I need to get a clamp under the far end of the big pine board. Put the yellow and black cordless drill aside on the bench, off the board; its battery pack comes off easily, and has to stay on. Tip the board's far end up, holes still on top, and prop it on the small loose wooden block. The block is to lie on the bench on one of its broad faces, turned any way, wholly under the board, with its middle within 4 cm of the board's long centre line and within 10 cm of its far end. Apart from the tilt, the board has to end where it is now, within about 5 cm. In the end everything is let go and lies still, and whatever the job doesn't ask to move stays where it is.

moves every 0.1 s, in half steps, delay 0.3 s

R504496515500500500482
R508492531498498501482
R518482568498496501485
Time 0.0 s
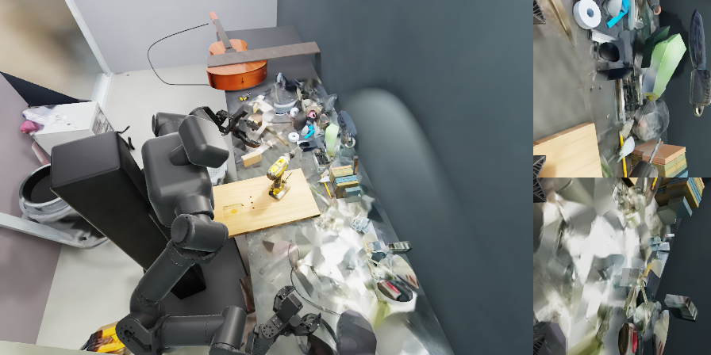C555 R539753301563556554568496426108e414722281 L497757490581558507508501400108e386746443

R527476592498496499493
R533468620498492499500e566514467
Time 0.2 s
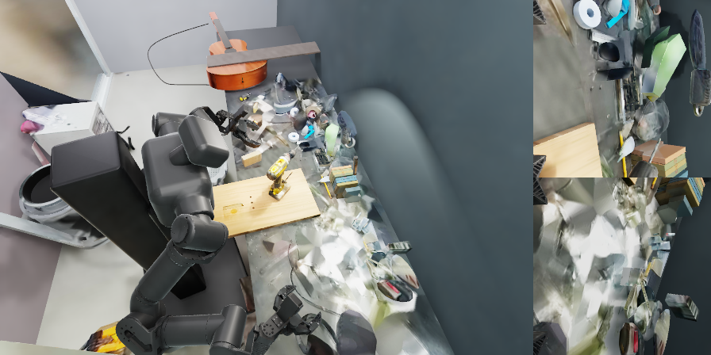C555 R539752302563556554567496426101e414722281 L497757490581558507508501400108e386746443

R535464629496492499500e598524465
R534464632494490500500
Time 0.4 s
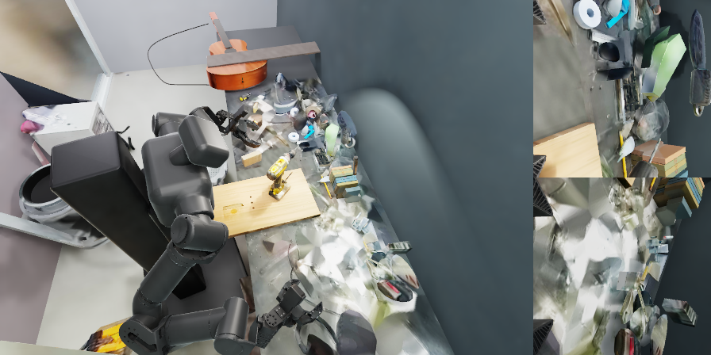C555 R541751309562557553567496426090e417723280 L497757490581558507508501400108e386746443

R532460632497490497500
R526462617497492497500
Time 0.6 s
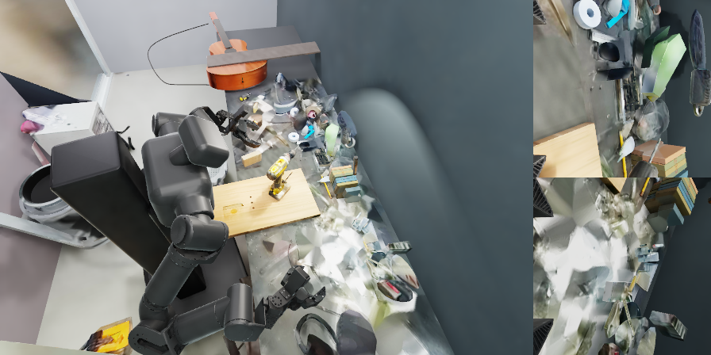C555 R545749320561559553568496427090e425726277 L497757490581558507508501400108e386746443

R518468603499494496500
R514470588499494496500e606530539
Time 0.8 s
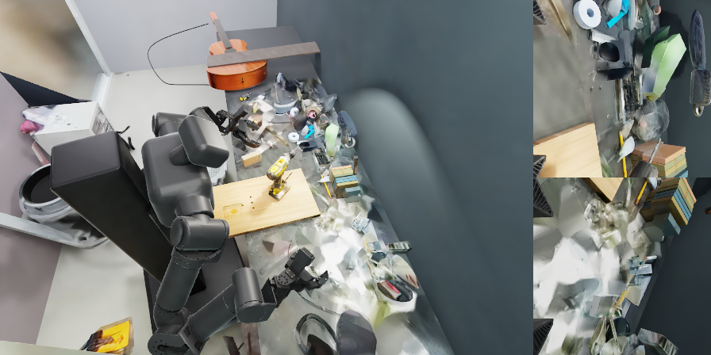C555 R548746333559560553570495428090e437730276 L497757490581558507508501400108e386746443

R507476579499494498500e595502513
R507478564
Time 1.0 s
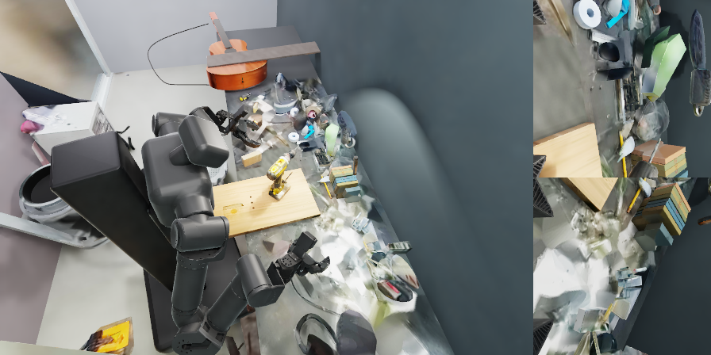C555 R550744343558561553571494430090e450735279 L497757490581558507508501400108e386746443

R504486553498498499500
R500490554e566480499
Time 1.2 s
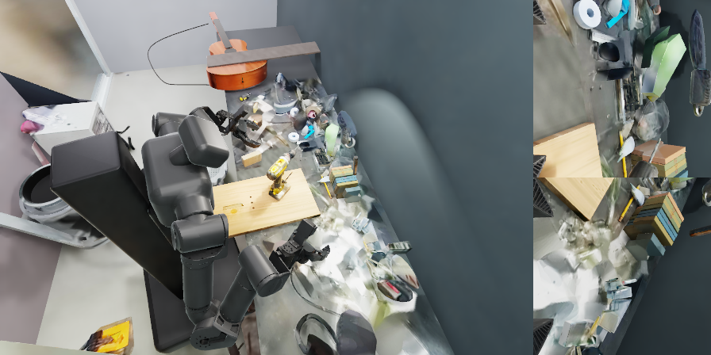C555 R550742353557561555572494431090e460737282 L497757490581558507508501400108e386746443

R499492556e562482506
R492494562498496501500
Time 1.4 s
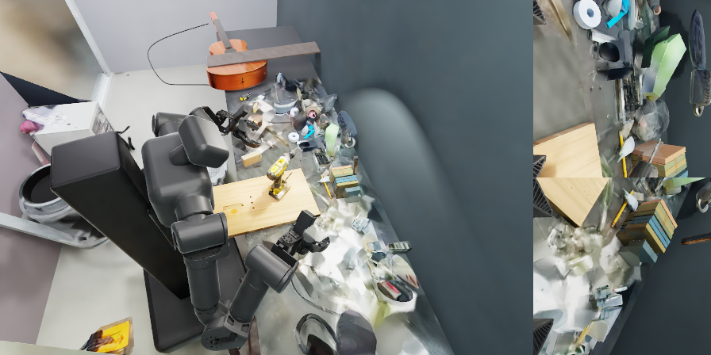C555 R550741357558561555572493431090e466736282 L497757490581558507508501400108e386746443

R488494570
R479494582496496501500e574452490
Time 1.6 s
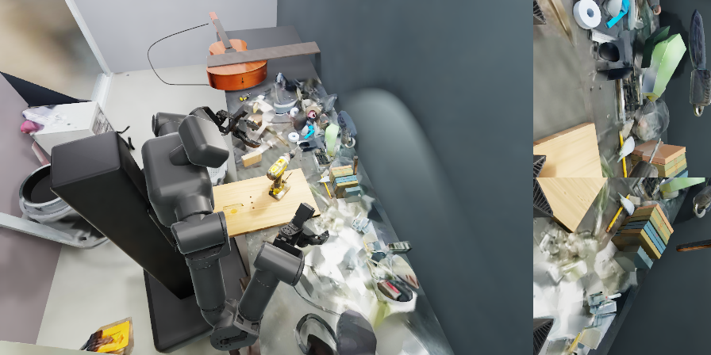C555 R550739364558561554573492432090e474734282 L497757490581558507508501400108e386746443

R471496593496494501500e584444496
R460504598494494502500
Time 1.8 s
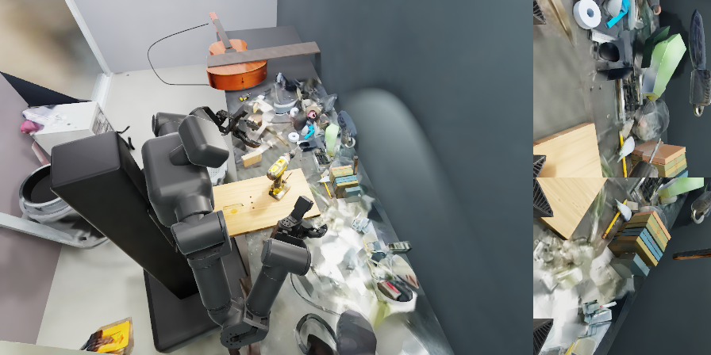C555 R549739371557561554573492432090e480733283 L497757490581558507508501400108e386746443

R451500611496494501500
R442498622496492501500
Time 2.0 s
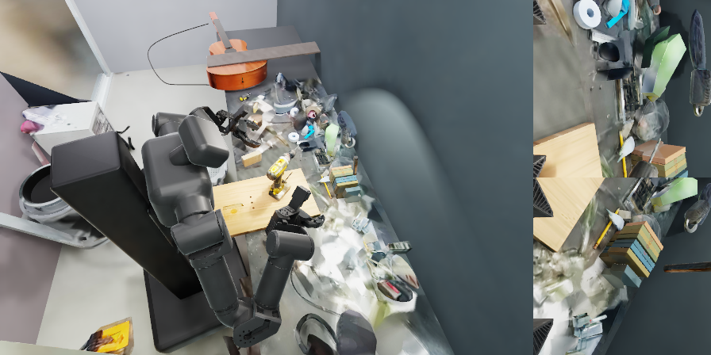C555 R547737380557562555574492433090e487729284 L497757490581558507508501400108e386746443

R437498625496492501500e566500606
R432500624499494502500e556494607
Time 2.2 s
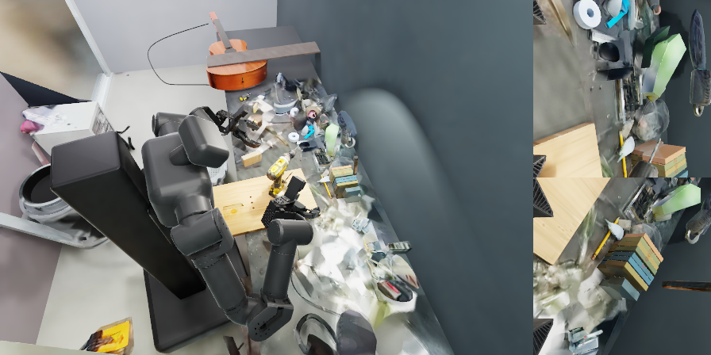C555 R543738389556563553574491433090e495727288 L497757490581558507508501400108e386746443

R432500616498494501500
R436502607498494501500
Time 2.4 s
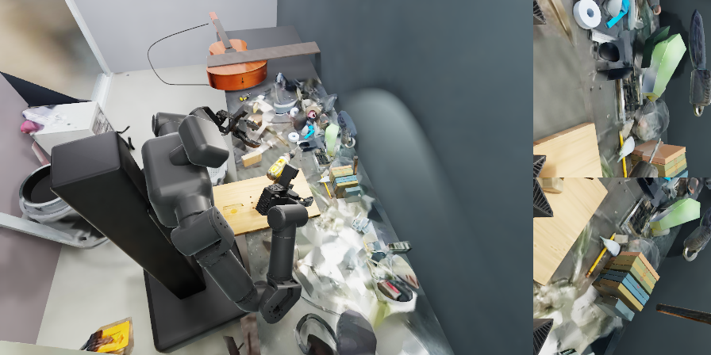C555 R538738401555564553575490434090e501728299 L497757490581558507508501400108e386746443

R444500598496494499500e579412578
R452500590495494497500e574402581
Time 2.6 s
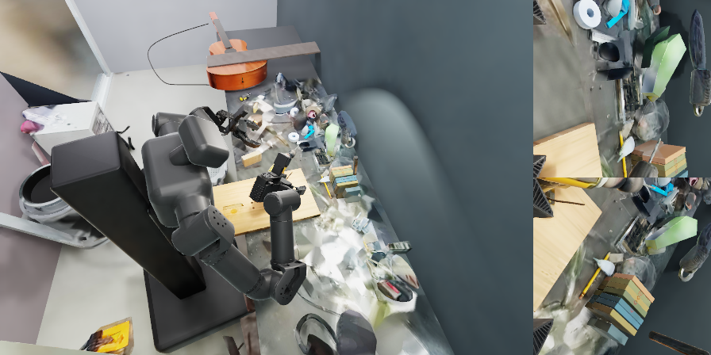C555 R531738413554565554576491435090e507727309 L497757490581558507508501400108e386746443

R455498587495494495500
R464500566497496497500
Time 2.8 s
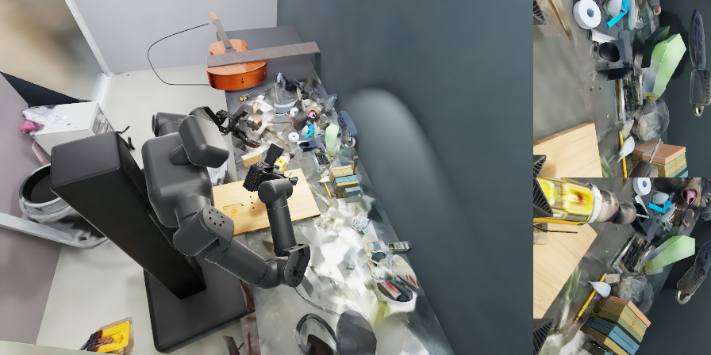C555 R524738424552566554577492436090e513722318 L497757490581558507508501400108e386746443

R475500546e517458553
R491502519e511470526
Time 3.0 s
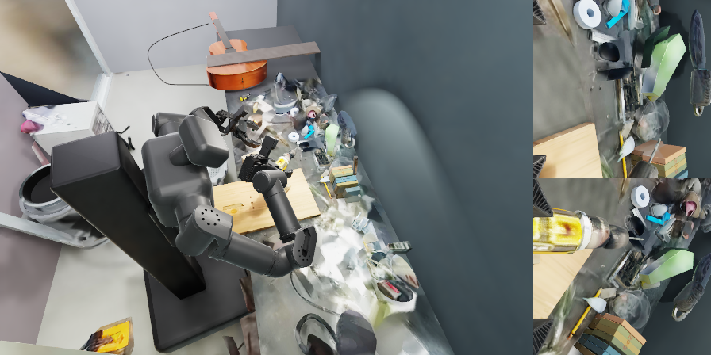C555 R519738433552566554578491438090e520714326 L497757490581558507508501400108e386746443

R500498506
hold
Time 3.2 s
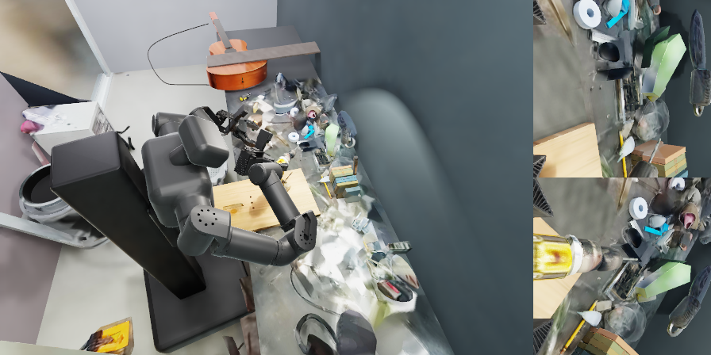C555 R516738439551566555578490439090e522709333 L497757490581558507508501400108e386746443

hold
hold
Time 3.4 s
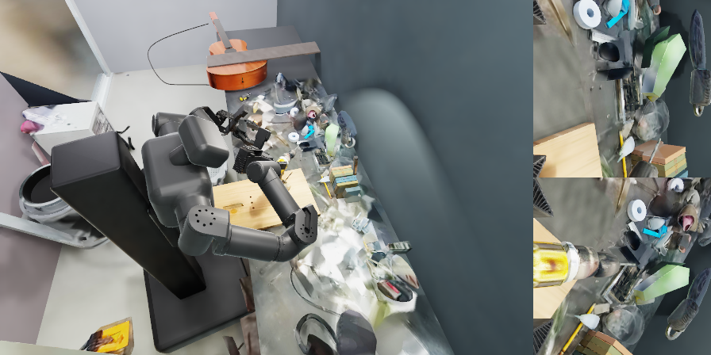C555 R515738441552566555578490439090e523706335 L497757490581558507508501400108e386746443

hold
hold
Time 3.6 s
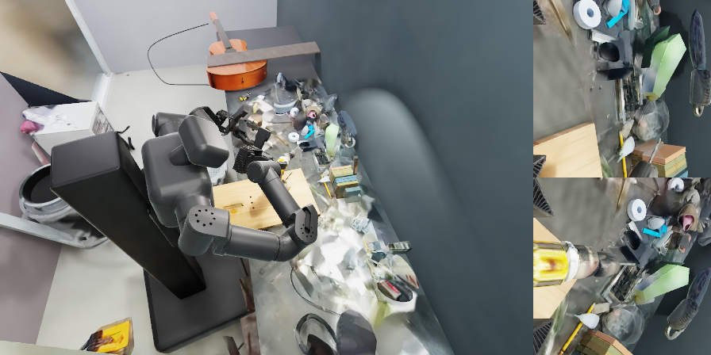C555 R515738441552566554578489439090e523706335 L497757490581558507508501400108e386746443

hold
R501518504501500504495
R505536509505498509495
R513566511507498511500
R520584511507500511500e489528468
R514578505502500508500e491522482
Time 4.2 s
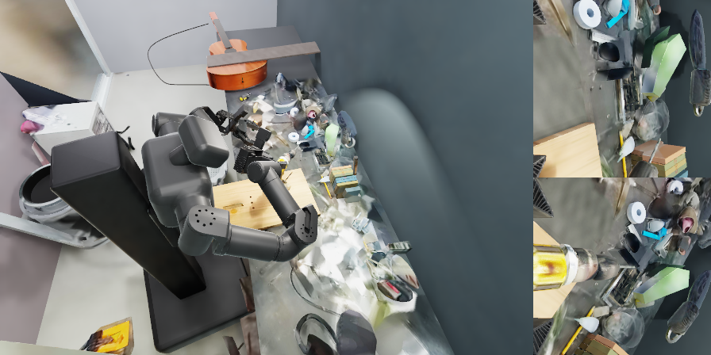C555 R515740442550566556579492439088e523707334 L497757490581558507508501400108e386746443

R513556501
R506528500498502501460
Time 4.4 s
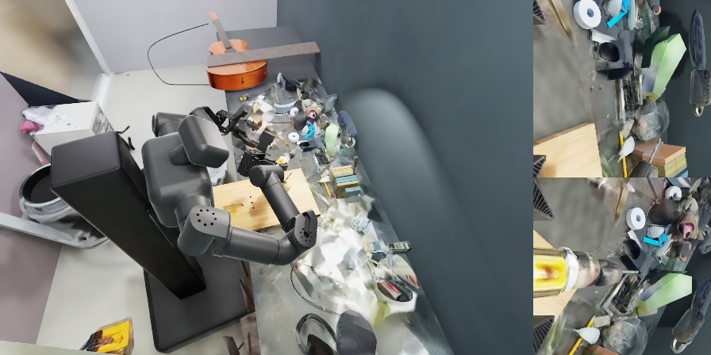C555 R516746444547566559580497440086e522710332 L497757490581558507508501400108e386746443

R503512497498502501460
R500502500500500500460
